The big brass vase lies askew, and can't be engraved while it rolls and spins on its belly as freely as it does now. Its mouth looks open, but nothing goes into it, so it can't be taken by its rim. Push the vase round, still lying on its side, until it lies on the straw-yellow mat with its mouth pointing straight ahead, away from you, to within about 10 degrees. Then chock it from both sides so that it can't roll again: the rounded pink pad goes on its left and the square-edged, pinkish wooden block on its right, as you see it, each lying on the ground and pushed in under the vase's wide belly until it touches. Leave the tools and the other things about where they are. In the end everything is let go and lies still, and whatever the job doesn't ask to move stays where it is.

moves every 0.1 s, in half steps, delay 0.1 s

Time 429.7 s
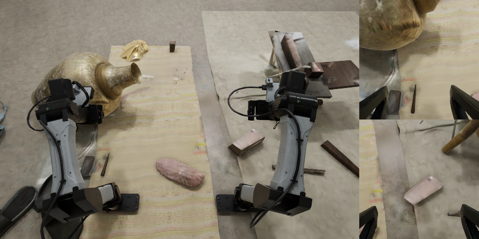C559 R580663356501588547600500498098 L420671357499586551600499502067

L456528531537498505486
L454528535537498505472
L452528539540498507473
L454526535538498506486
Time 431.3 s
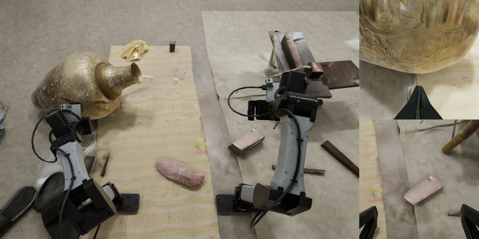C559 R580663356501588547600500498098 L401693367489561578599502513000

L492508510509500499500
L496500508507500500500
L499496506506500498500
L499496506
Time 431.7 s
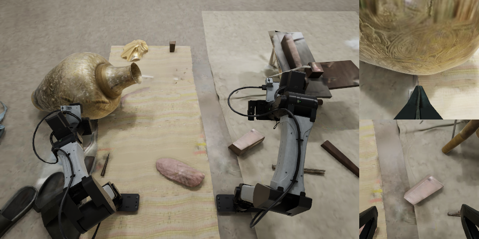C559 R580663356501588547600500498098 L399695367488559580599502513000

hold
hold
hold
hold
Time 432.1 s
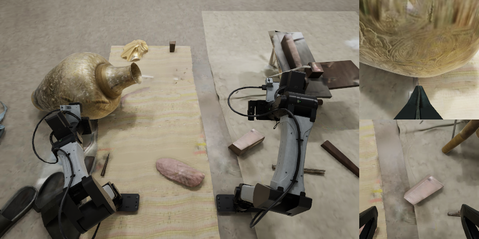C559 R580663356501588547600500498098 L399694368488558580599501513000

hold
hold
hold
hold
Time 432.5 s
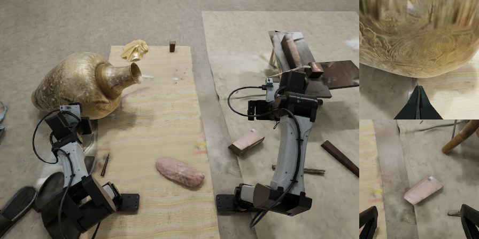C559 R580663356501588547600500498098 L399694368489558581599500513000

L503502515
L505502530500498500500
L513500542503494501500
L516492547505490504500
L518482546509484506500
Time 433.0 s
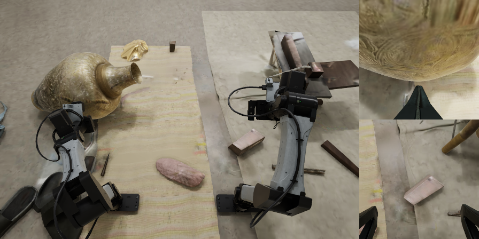C559 R580663356501588547600500498098 L401697372491559580599498513000

L519482543510480508500
L518486541510476508500
L517486544512476507500
L514486546513474506500
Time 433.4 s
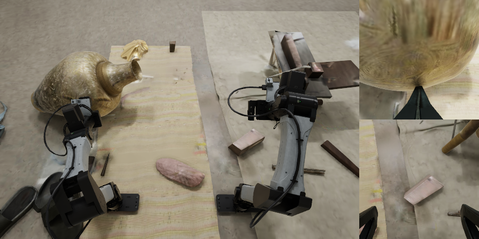C559 R580663356501588547600500498098 L407696378485557581598499518000

L509484547513472506500
L508484548514472507500
L505482547514472507500
L500476548514472507500
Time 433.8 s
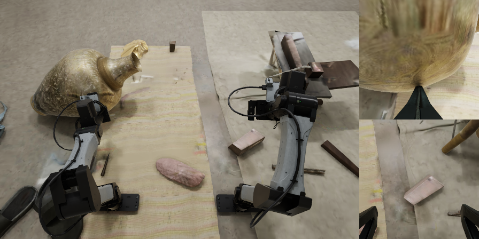C559 R580663356501588547600500498098 L413698384479555581597499525000

L496470545514474507500
L493460543517476508500
L488452537518480510500
L486450533518482510500
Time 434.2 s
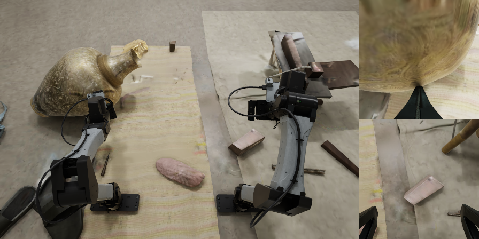C559 R580663356501588547600500498098 L415701388473556579595500532000

L488450532518482510500
L490450535517484508500
L489450538518484510500
L491450537518484510500
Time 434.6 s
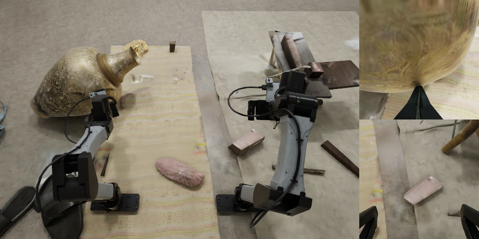C559 R580663356501588547600500498098 L417701391470554578593501536000

L488450532517484508500
L484450527517486508500
L483450521516488506500
L482450519515488509500
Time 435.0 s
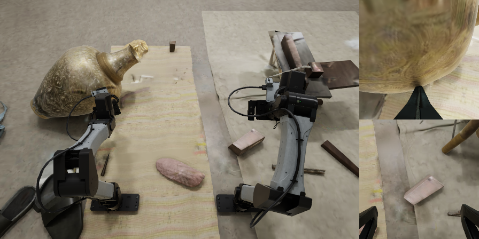C559 R580663356501588547600500498098 L417701393468554578593501537000

L482452519515488509500
L483452518515488509500
L483452518514490507500
L484458513513490506500
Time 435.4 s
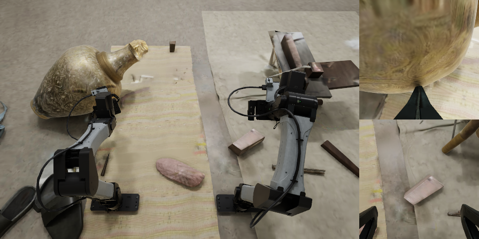C559 R580663356501588547600500498098 L417699394466552579592501539000

L488474508509494503500
L496492501
L501510494
L504516492493504497500
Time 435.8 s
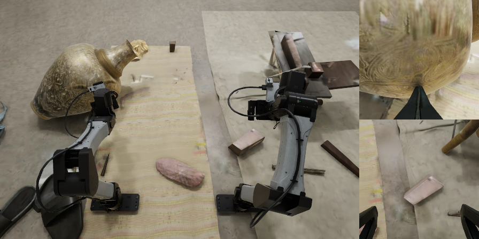C559 R580663356501588547600500498098 L415693396461544581590501543000

L504516492493504497500
L504516492494504499500
L504516492494502499500
L504516492494502499500
L504516492494502499500
L504516492494502499500
L504516492494502499500
L504512495
L503504498
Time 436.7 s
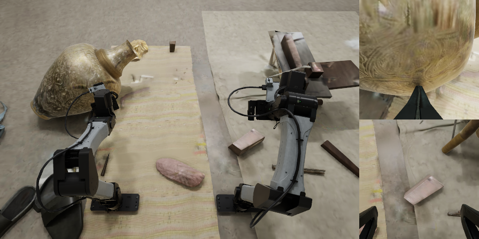C559 R580663356501588547600500498098 L415694395461546580590501543000

hold
hold
hold
hold
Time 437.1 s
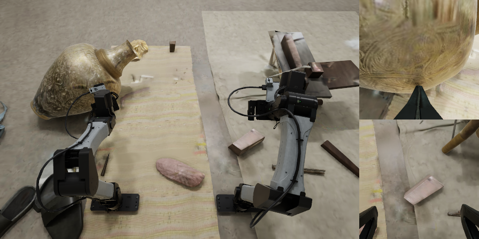C559 R580663356501588547600500498098 L415695395462547580590501543000

hold
L508498523503496501500
L515498545506490501500
L515498567507484503500
L515498581509480503500
L505496583511476505500
L498490580513474506500
